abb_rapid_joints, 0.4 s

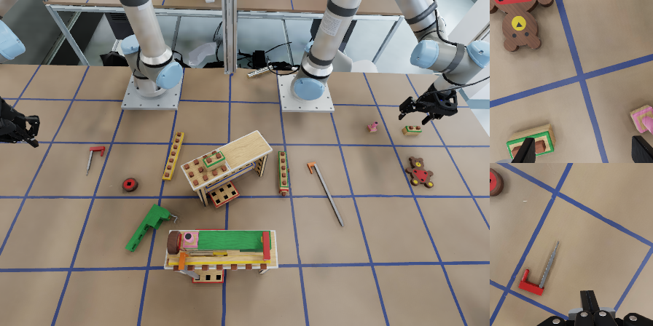R joints 49 -88 108 -111 -89 -70, 457 -587 207, 0 0 -100, 50 -87 0, 0. L joints -19 -92 -124 -54 89 87, 265 742 113, 0 1 -100, -27 -96 0, 88. Camera 869 24 809, -50 5 -87, 2 100 4
T_ROB_R: MoveAbsJ [49.4,-87.6,107.5,-110.6,-89.4,-70.3], vmax, fine, tool0;
T_ROB_R: g_MoveTo 0.0;
T_ROB_L: MoveAbsJ [-19.1,-92.3,-123.8,-53.7,89.4,86.8], vmax, fine, tool0;
T_ROB_L: g_MoveTo 87.6;

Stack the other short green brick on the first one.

T_ROB_L: MoveAbsJ [-16.5,-95.9,-120.9,-53.1,89.4,83.7], vmax, fine, tool0;
T_ROB_L: g_MoveTo 87.3;
